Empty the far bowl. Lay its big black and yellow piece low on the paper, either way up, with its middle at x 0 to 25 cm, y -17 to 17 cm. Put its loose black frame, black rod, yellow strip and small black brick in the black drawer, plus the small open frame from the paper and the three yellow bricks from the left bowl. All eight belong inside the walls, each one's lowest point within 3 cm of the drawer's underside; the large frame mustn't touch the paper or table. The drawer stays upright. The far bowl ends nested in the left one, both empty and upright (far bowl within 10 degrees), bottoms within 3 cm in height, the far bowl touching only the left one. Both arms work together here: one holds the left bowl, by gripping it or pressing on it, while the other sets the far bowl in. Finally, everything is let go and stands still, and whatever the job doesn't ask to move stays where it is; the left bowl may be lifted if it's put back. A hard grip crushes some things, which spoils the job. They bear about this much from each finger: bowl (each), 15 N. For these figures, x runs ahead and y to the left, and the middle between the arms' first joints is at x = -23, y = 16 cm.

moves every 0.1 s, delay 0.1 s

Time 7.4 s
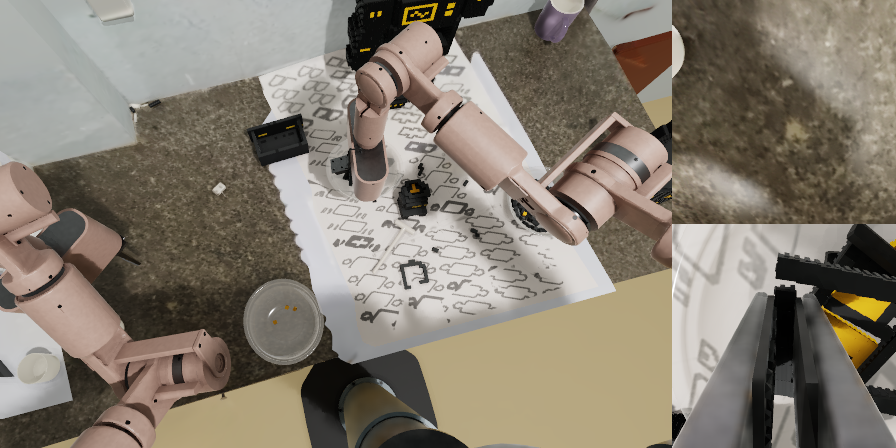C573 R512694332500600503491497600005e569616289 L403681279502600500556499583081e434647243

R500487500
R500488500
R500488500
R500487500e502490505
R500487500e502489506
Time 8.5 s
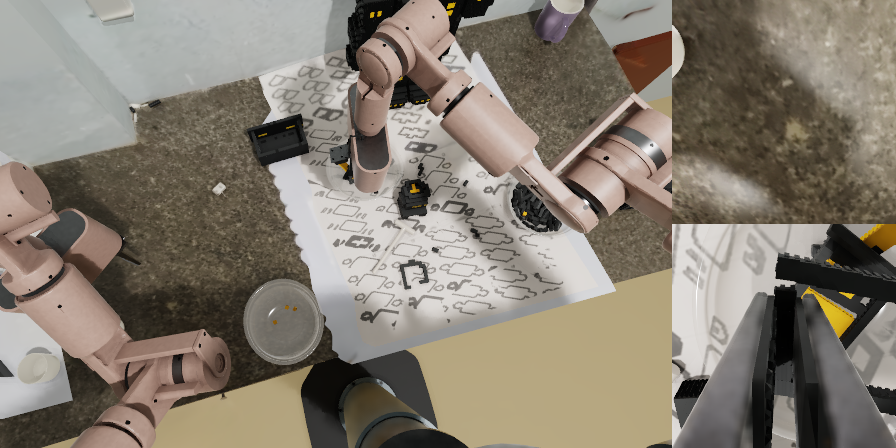C573 R512684332500600503491497600005e570612291 L403681279502600500556499583081e434647243

R485506507504509505496e500507497
R478508510505513508496e500511496
R472509513505516510496e499512494
R467509515506519513496e498513492
R462508516506521515496e498516491
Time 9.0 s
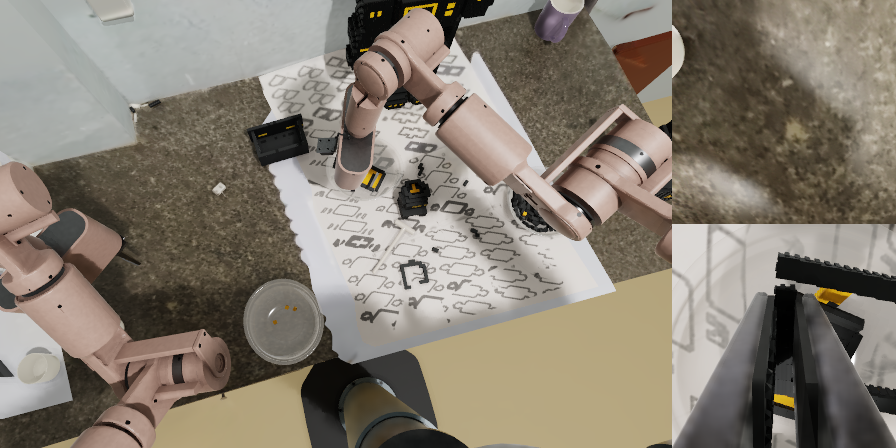C573 R502688338489599512515490598005e569616289 L403681279502600500556499583081e434647243

R460506517505522517496e497516490
R458502517504524519496e498517489
R459499517503524521496e498518488
R461496516502524522496e499518488
R464493515500523522496e498517488
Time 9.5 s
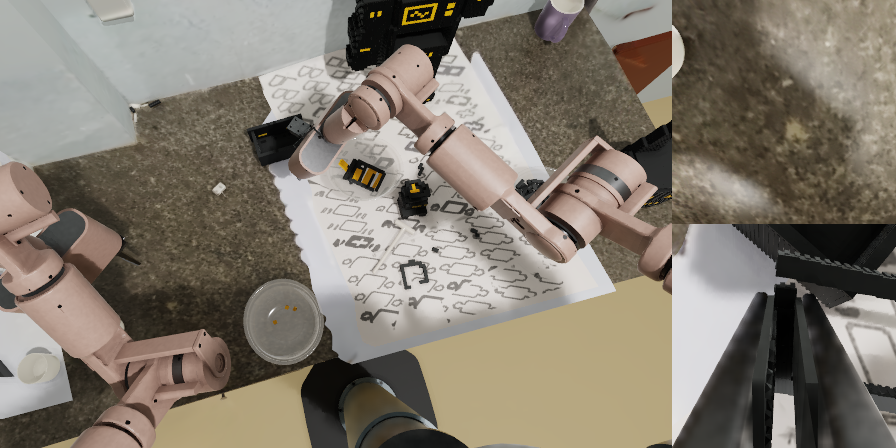C573 R481689348466589530559495580005e568624284 L403681279502600500556499583081e434647243

R467491514500521522496e498515488
R470488513499520522496e499514488
R475488511498517520496e498512489
R480488509498514517496e498510490
R485489507498511514496e499509492
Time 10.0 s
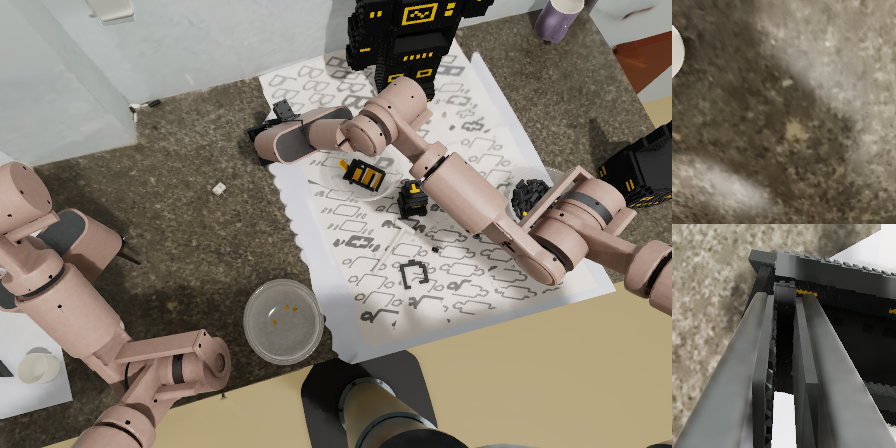C573 R466683355449573545581524553005e567631279 L403681279502600500556499583081e434647243

R489491504499508511496e500507494
R493495502499505507496e500505496
R497498500e500502498
hold
hold
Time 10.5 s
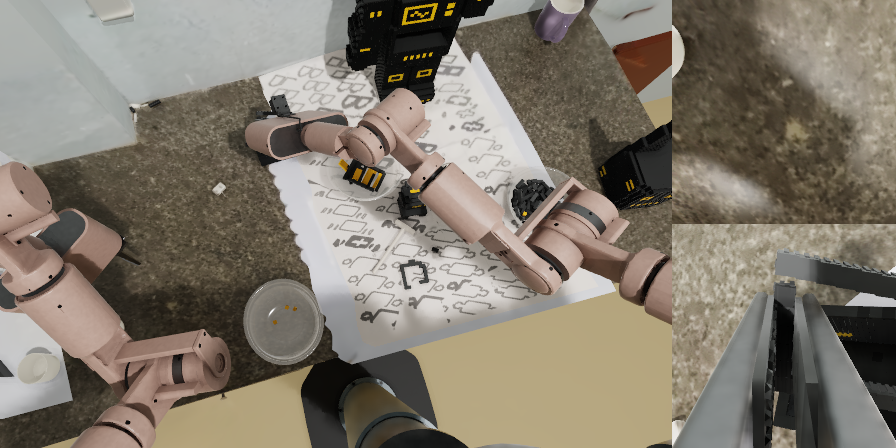C573 R462680357444566550582536544005e567633276 L403681279502600500556499583081e434647243

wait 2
R499505501501499500496
R499511503502498499496
R500513502
R500513500
R500512500e506499507
R500512500e507497508
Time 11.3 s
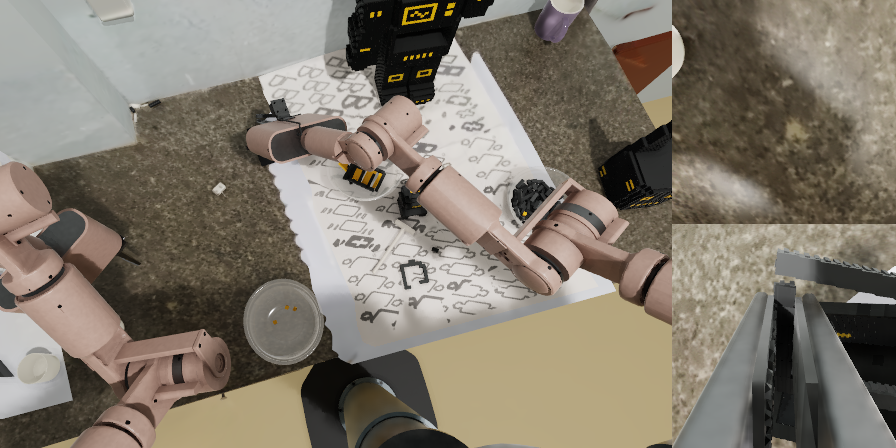C573 R461684358443565550582536546005e567633276 L403681279502600500556499583081e434647243

R501506502
R501506501
R500507500
R500508500
R499507499
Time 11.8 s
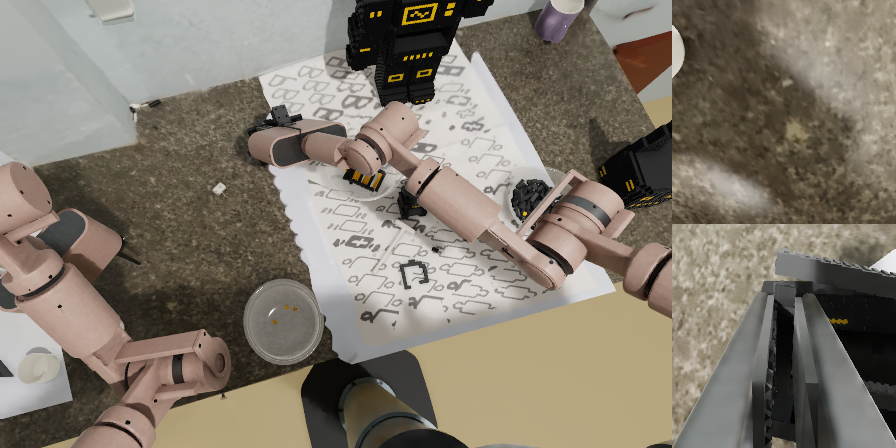C573 R461689358443565550582536546005e568632278 L403681279502600500556499583081e434647243

R500507499e503497505
R500507500e504497506
R500505502
R500503501
R500502500
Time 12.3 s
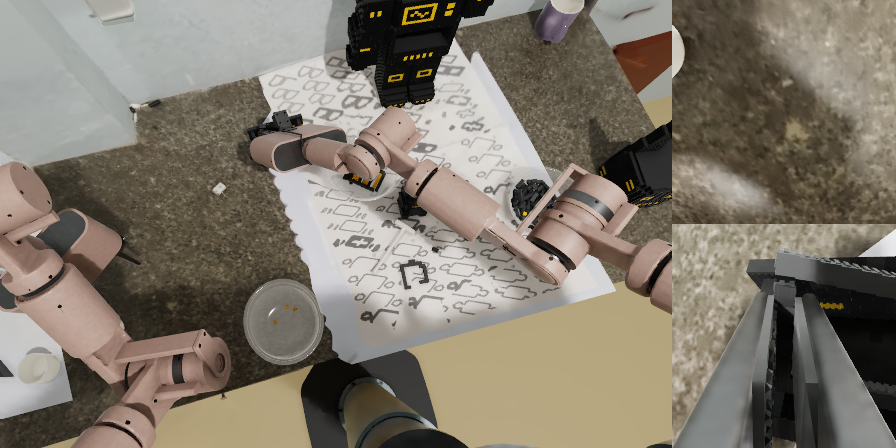C573 R461693357443566550582536546005e568631279 L403681279502600500556499583081e434647243

R500503500
R500503500
R500501500500500500514
R500500500500500500510
hold
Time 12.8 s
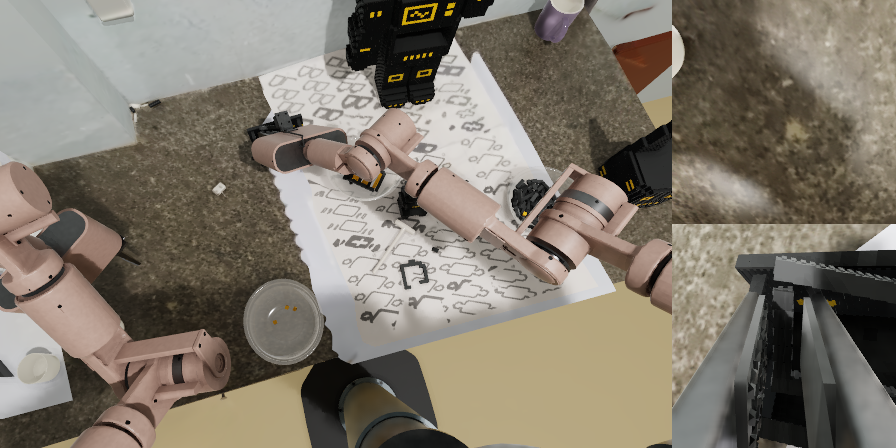C573 R462694358444566550582535546013e568631279 L403681279502600500556499583081e434647243

hold
hold
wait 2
R500496500
R500491500
R500490500501500500540e506497507
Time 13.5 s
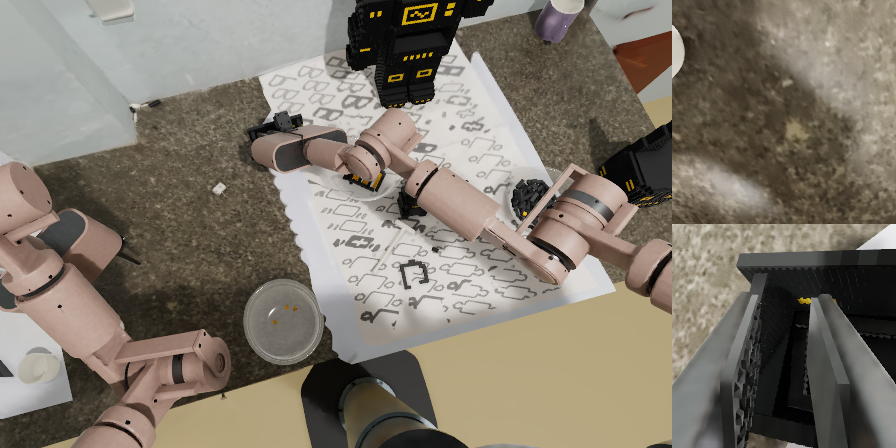C573 R462693358444566550582535546015e569631279 L403681279502600500556499583081e434647243

R500493500501500500540e506497508
R501496502501500500522
R501498501500500500506
hold
hold
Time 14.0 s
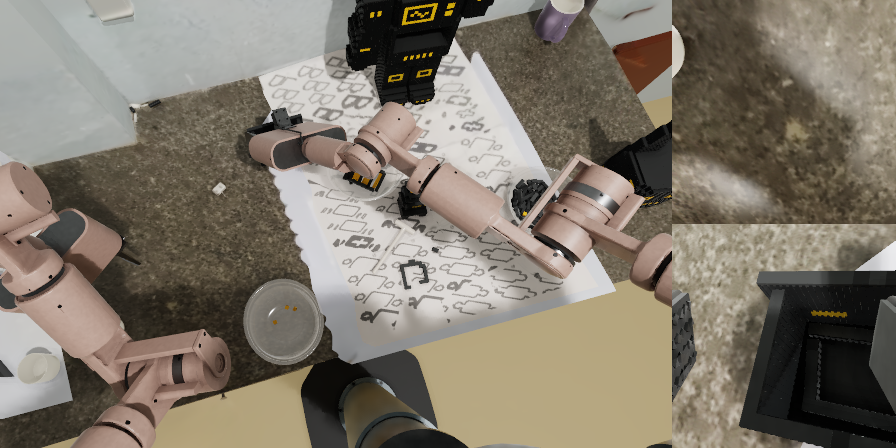C573 R461690357443565550582536546059e570630281 L403681279502600500556499583081e434647243

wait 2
R502497504501500500500e503500502
R508488513504499500500e511501508
R517477524509497499500e523502517
R526470529512495498500e535502524
R532467526514492497500e545500529
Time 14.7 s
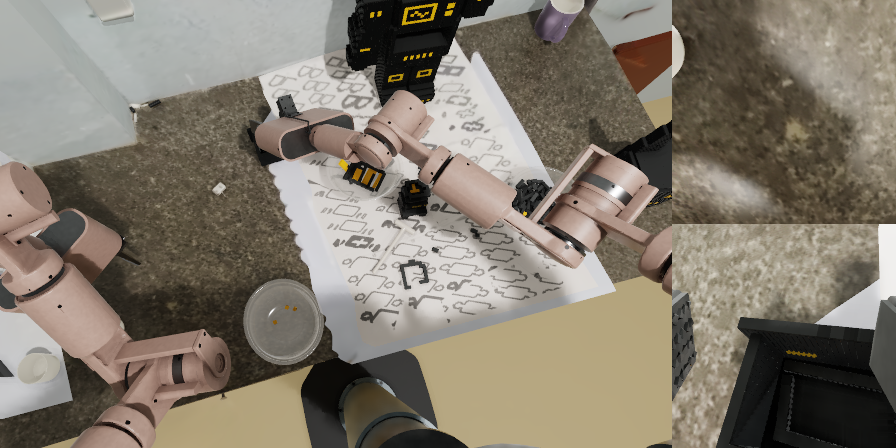C573 R466683363442561554580531551059e577630286 L403681279502600500556499583081e434647243

R538471516514490495500e554498531
R544481503513488492500e561494530
R550494488511485489500e566489528
R556508474507484487500e569485524
R562522463503485486500e568482518
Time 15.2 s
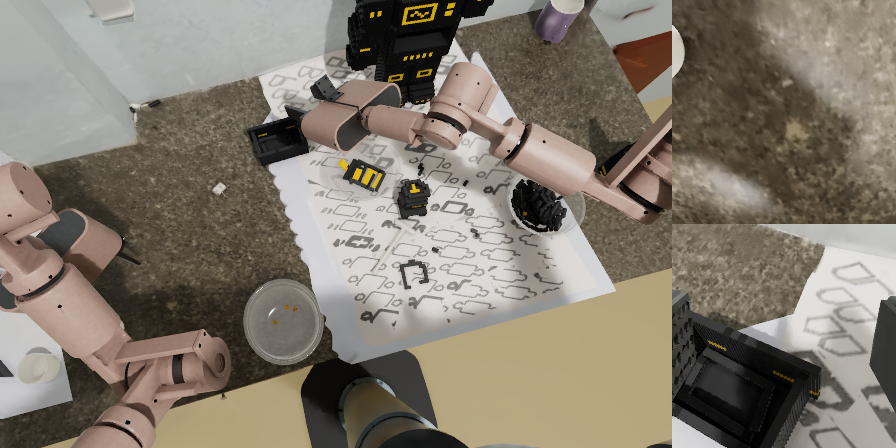C573 R485673364437557552568509572059e605628299 L403681279502600500556499583081e434647243

R567530456500486485500e565481512
R567533453498488486500e559481507
R562531457497491488500e549482503
R550525465497493490500e537485501
R531515479498496494500e522491500
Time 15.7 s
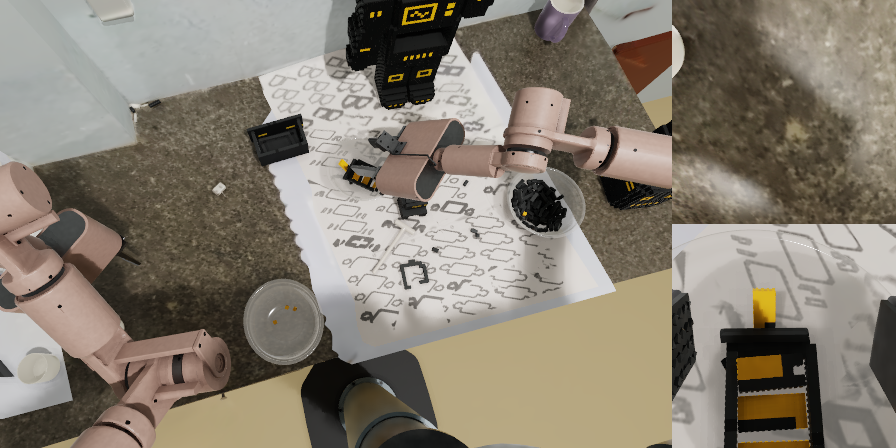C573 R516687341442572537551496586059e633619304 L403681279502600500556499583081e434647243

R513505492e509496500
R503501499
hold
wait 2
R491505504500499502500e494505499
R471516513500499506500e481517497
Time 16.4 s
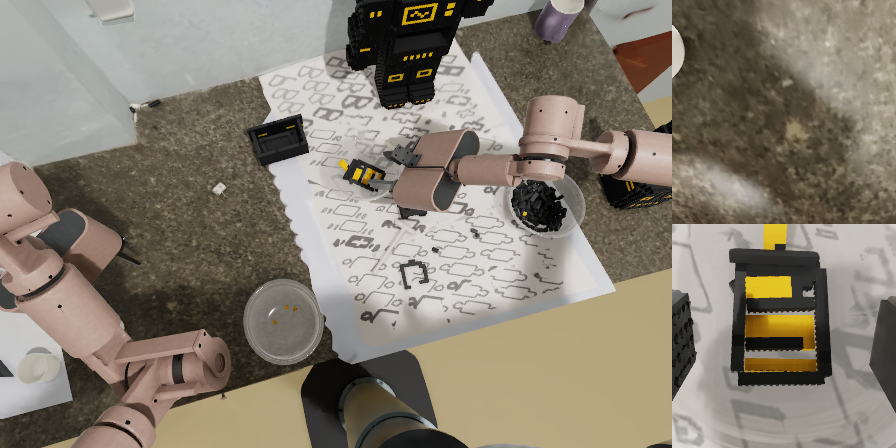C573 R521690337443574535549496587059e637618304 L403681279502600500556499583081e434647243

R457526519501500509500e470526493
R464524513501500507500e473523493
R483512504e487511496
R495503499
hold
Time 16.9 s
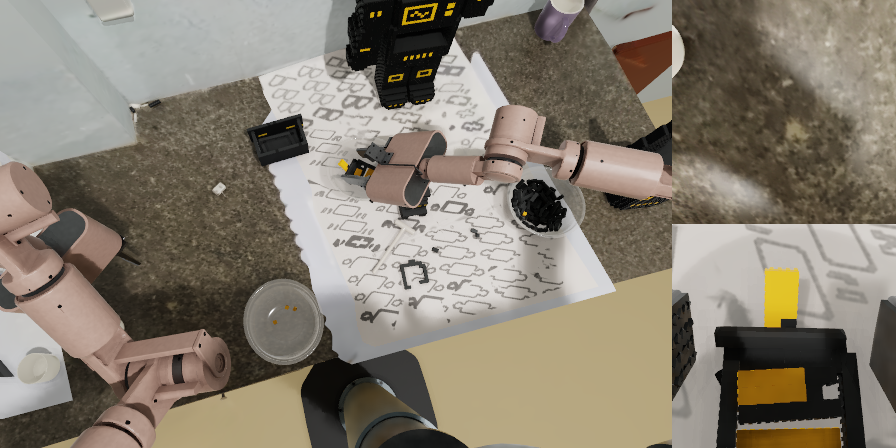C573 R508699343437569536548499588059e628626302 L403681279502600500556499583081e434647243

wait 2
R497503502
R493505502
R494506502
R496505501
R497505501
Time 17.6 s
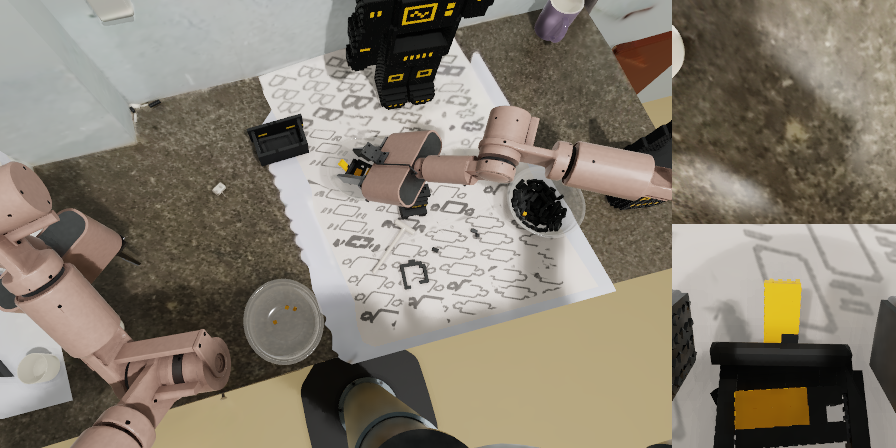C573 R506700345436568536548499588059e626626302 L403681279502600500556499583081e434647243

R496506501
R497504500
R499502499
R500500500499500500460
R500500500499500500460
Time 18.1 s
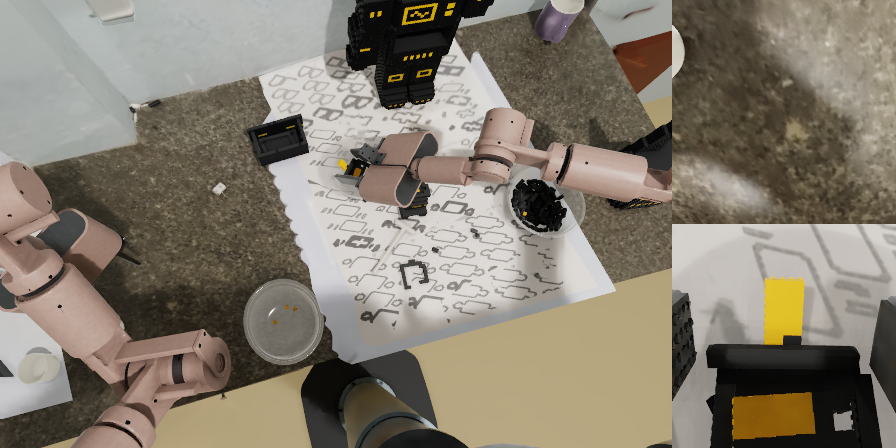C573 R505702345436568536548499588054e625627301 L403681279502600500556499583081e434647243

R500501499500501500460
R500500500500500500460
R500500500500499500460
R500497500
R500494500
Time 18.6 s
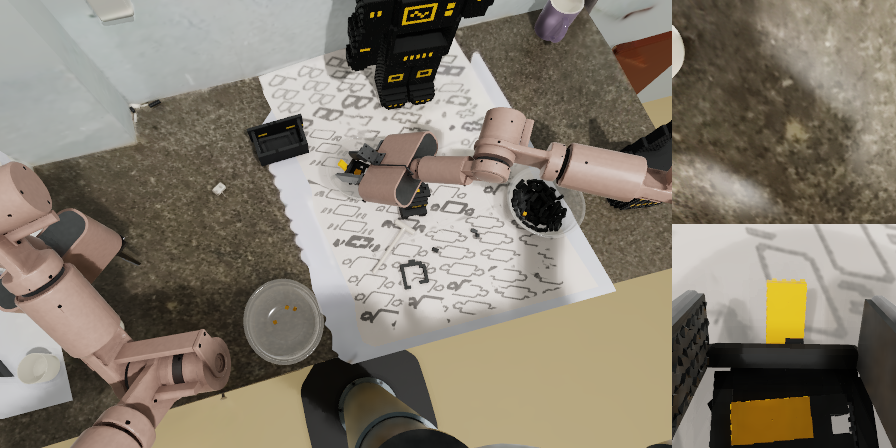C573 R505702345436568535548500588049e625627302 L403681279502600500556499583081e434647243

R503491499
R506490497
R507490497
R507490498
R507490498
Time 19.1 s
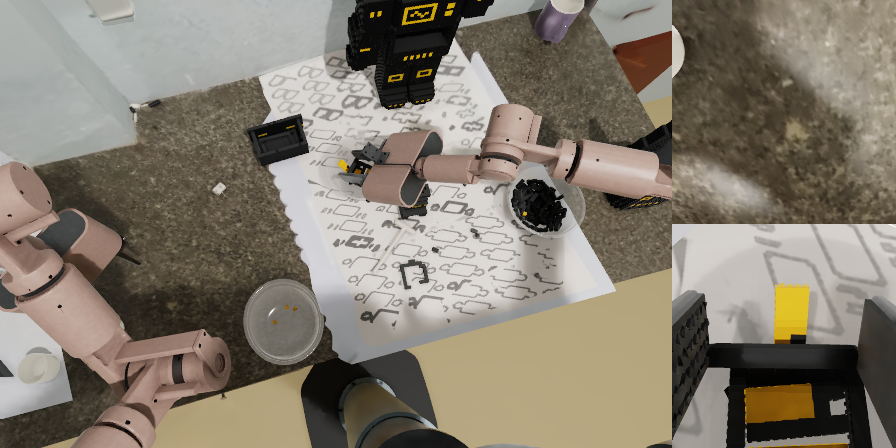C573 R506698343436569535548500588049e627625302 L403681279502600500556499583081e434647243

R507489497
R507489497
R508490497
R508490497
R507489498
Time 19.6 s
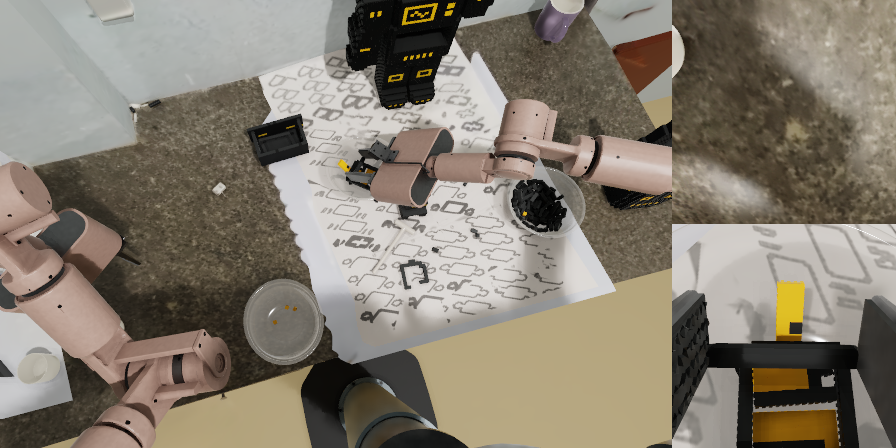C573 R510693341436569535548500588049e631623303 L403681279502600500556499583081e434647243

R504493499
R502498500
hold
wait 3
R495498505501501501490e495502500
R482492518502504503490e484506500
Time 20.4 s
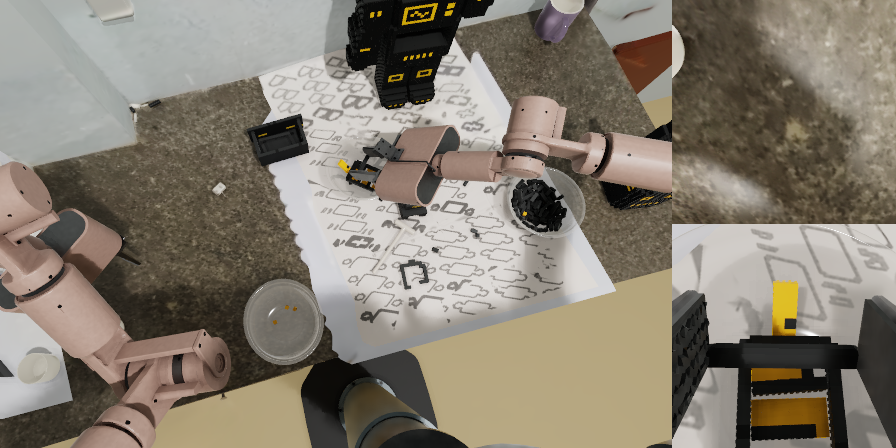C573 R511690341436568536548499588049e632622303 L403681279502600500556499583081e434647243

R466484534503507505490e468510499
R453479544504510507490e453513497
R446478546503513509490e442514492
R444482541500515509490e434513487
R447491531497515507490e430511481
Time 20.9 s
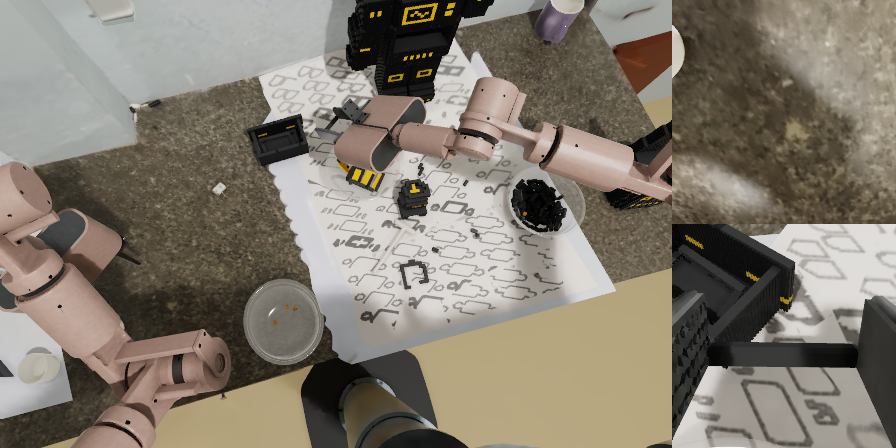C573 R493682362437559551563501577049e613626301 L403681279502600500556499583081e434647243

R451503516494514506490e431508476
R457514501492513504490e435504472
R463522488491510502490e442501471
R468526478490507501490e452498473
R476524476491505500490e464497478
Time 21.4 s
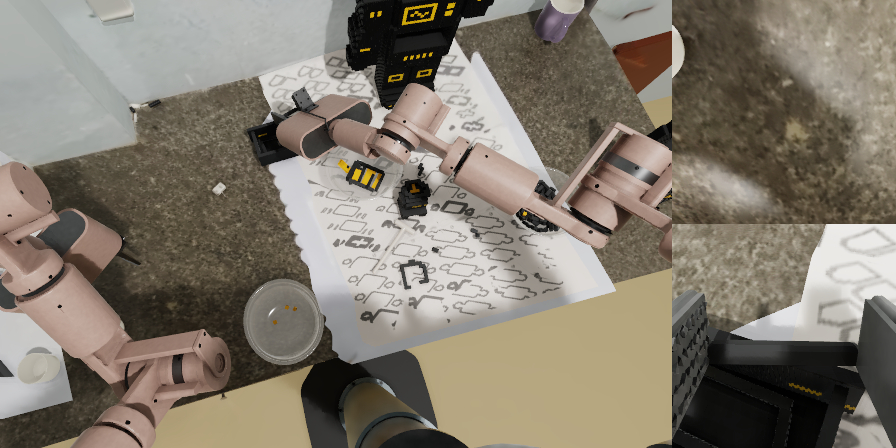C573 R472687367446561558579513560049e582629290 L403681279502600500556499583081e434647243

R485515481494503499490e478497486
R493505490e491499494
R498501497
hold
hold
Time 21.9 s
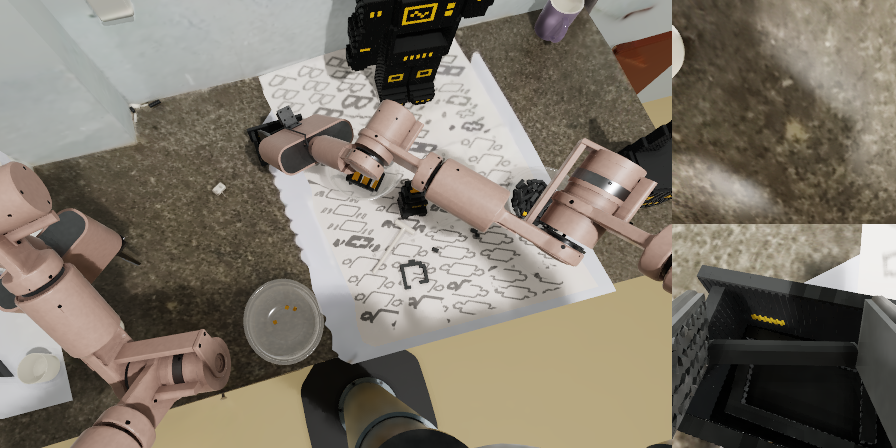C573 R466692361448565555581517556049e573628285 L403681279502600500556499583081e434647243

hold
R502506500499500499490
R505511499498500497490
R504508499
R500507499
R499510500
R500509500
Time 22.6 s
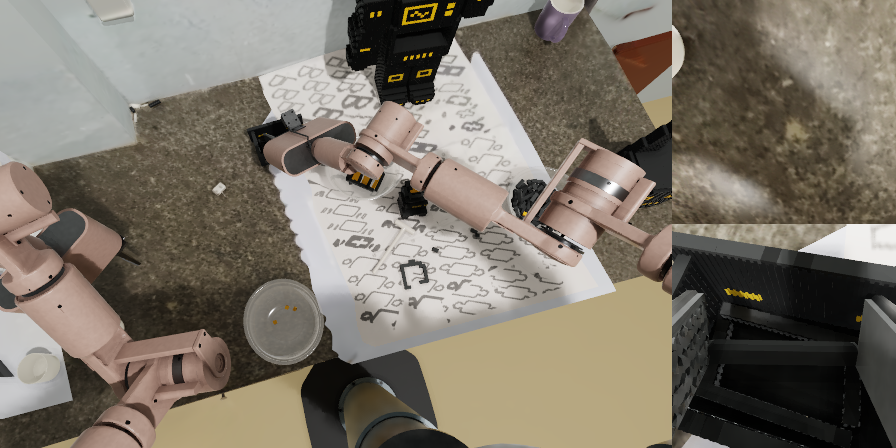C573 R469696361450568554582516555049e572628284 L403681279502600500556499583081e434647243

R500506499
R500503500500500500514
R499501500500500500512
R499500500500500500508
hold
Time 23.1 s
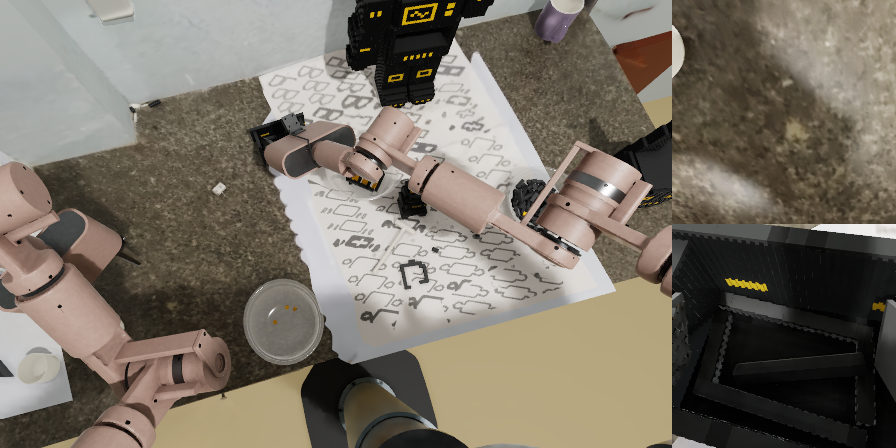C573 R468699361450568554582516555062e571628283 L403681279502600500556499583081e434647243

hold
hold
hold
R500495500
R500490500
R501488500
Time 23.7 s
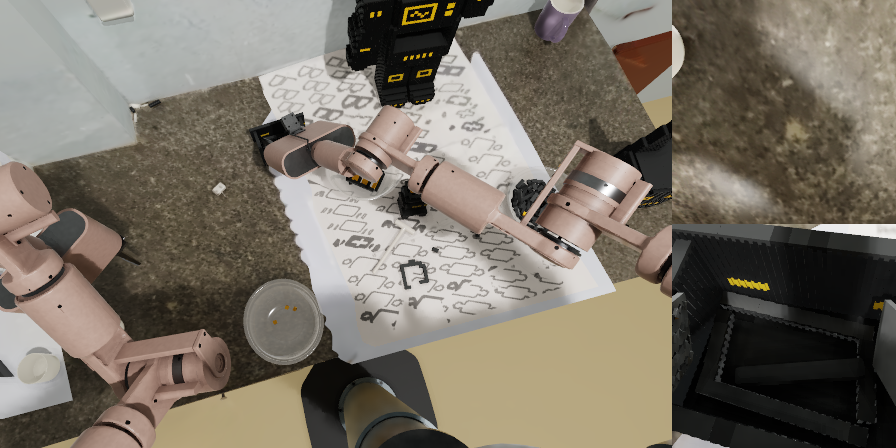C573 R468698361451568554582516555061e571627283 L403681279502600500556499583081e434647243

R501488500
R501488500
R500488501
R500489501
R500488500
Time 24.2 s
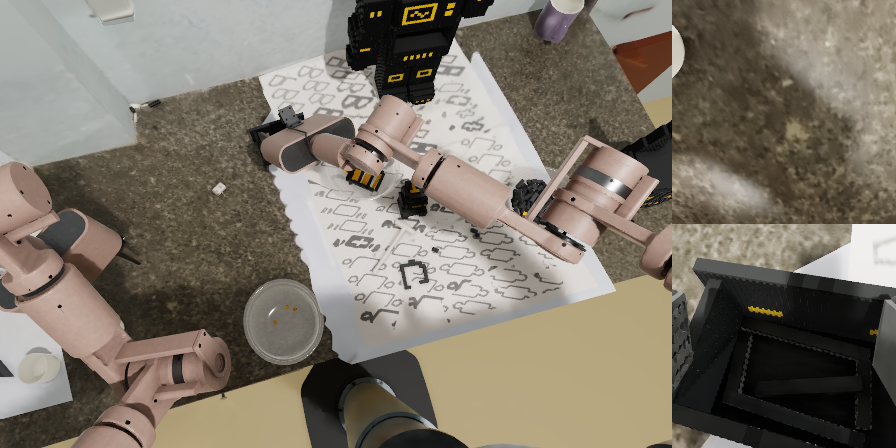C573 R468691361450568554582516555061e573627285 L403681279502600500556499583081e434647243

R500488500
R500488501
R501488501
R501488500
R500493500
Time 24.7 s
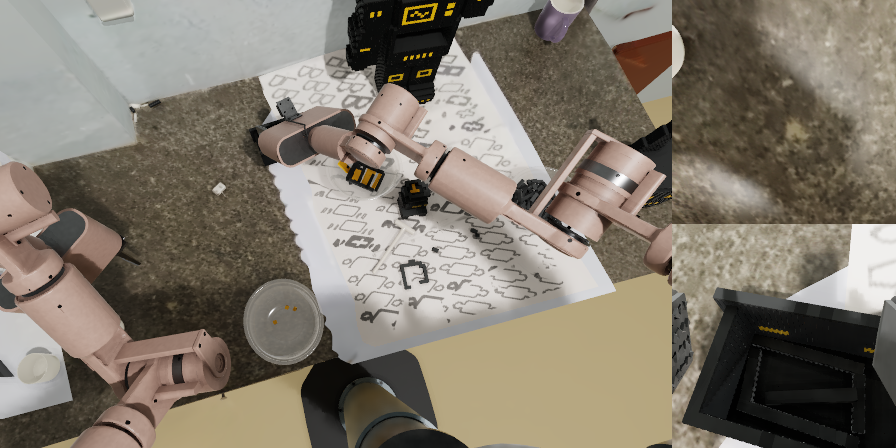C573 R468686361450568554582516555061e573626287 L403681279502600500556499583081e434647243

R500498501
hold
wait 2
R504502500499500499500e501499501
R513506501498498493500e501496503
R526511502497496486500e500490506
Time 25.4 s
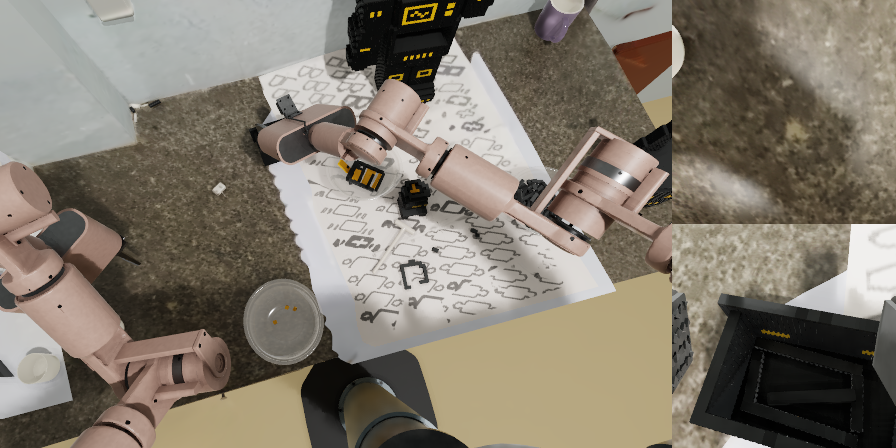C573 R468684361450568554582517555061e574626287 L403681279502600500556499583081e434647243

R537512500495495482500e501486509
R546511496493492479500e502483511
R551509490490489477500e502480511
R553504483488487477500e501477511
R551497476486486480500e501477511
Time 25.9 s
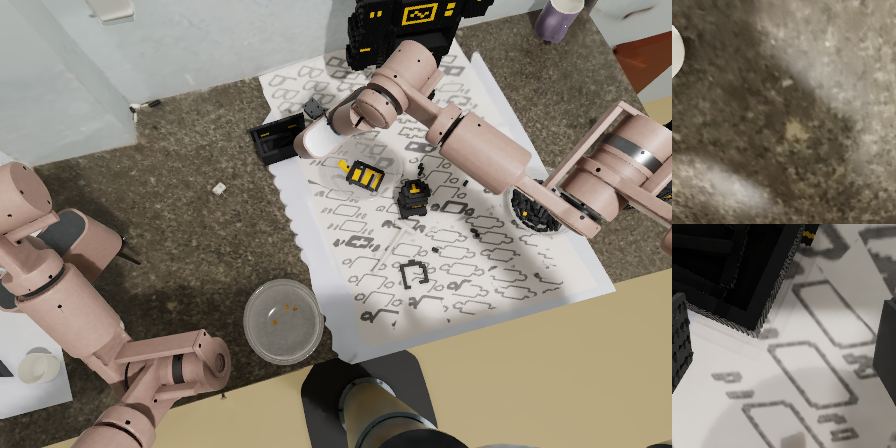C573 R488691358471587540575495566061e574618291 L403681279502600500556499583081e434647243

R547491472485485483500e502477510
R540486471485485486500e501478508
R533484473486486489500e499480506
R524485478489490493500e500485504
R513490486493494496500e500492503
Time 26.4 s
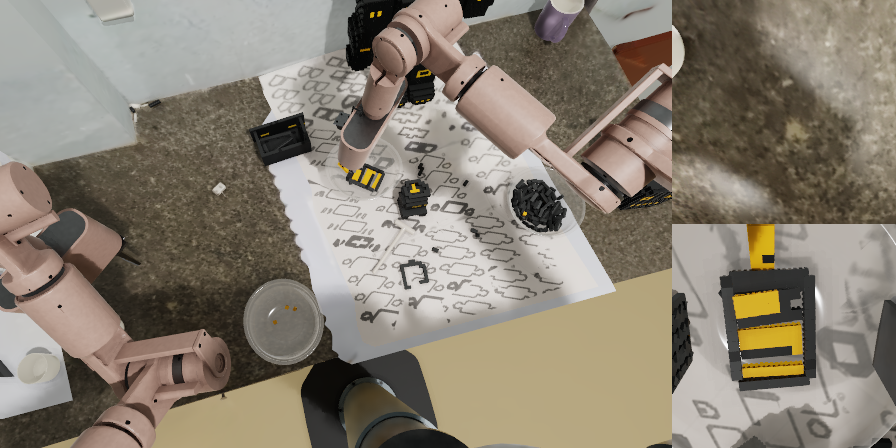C573 R512686343493599508549496587061e575607296 L403681279502600500556499583081e434647243

R505496495497498499500e500496501
hold
hold
hold
hold
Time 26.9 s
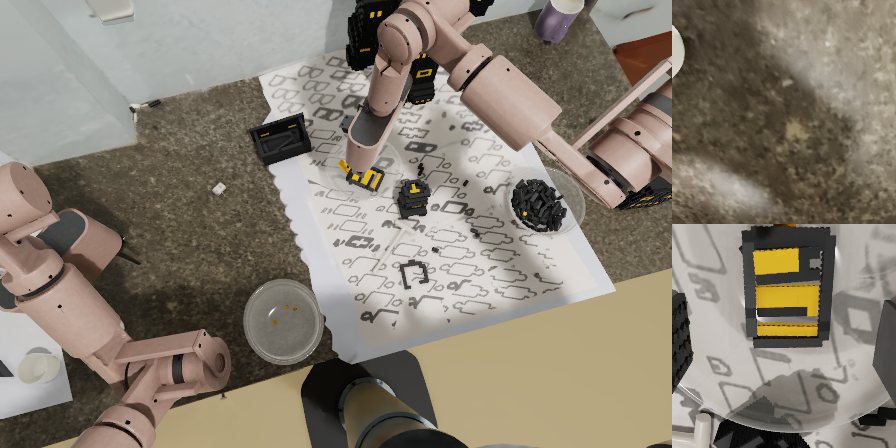C573 R514684340495600503546500589061e575605296 L403681279502600500556499583081e434647243

R499510502e497501498
R500535503e491505493
R502554500499498499500e487508489
R504548496e487506489
R501523494e494503495
R501505499
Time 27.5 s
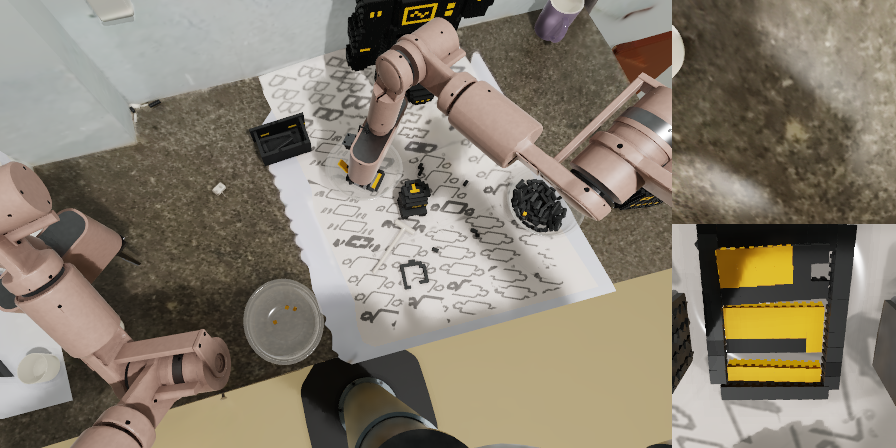C573 R516701341496600502545500589061e571608294 L403681279502600500556499583081e434647243

hold
hold
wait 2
R498503499
R497506498
R497505498
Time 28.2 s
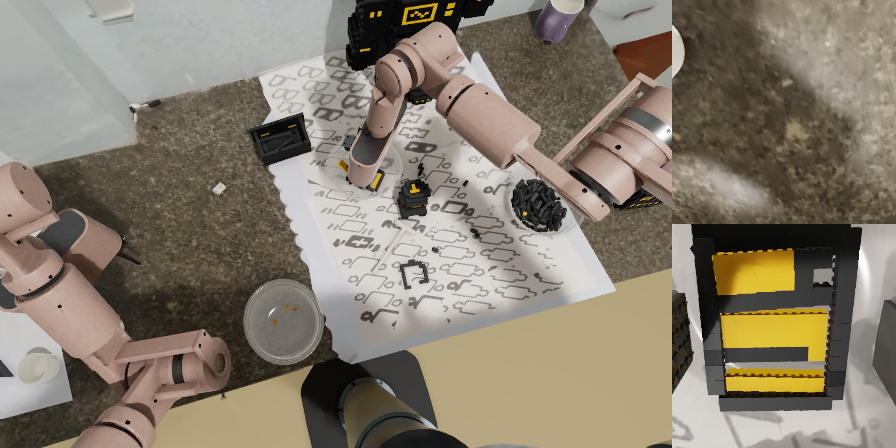C573 R516703341496600502545500589061e571607293 L403681279502600500556499583081e434647243

R498504499
R499505500e498502498
R500506500e498503498
R499504499
hold
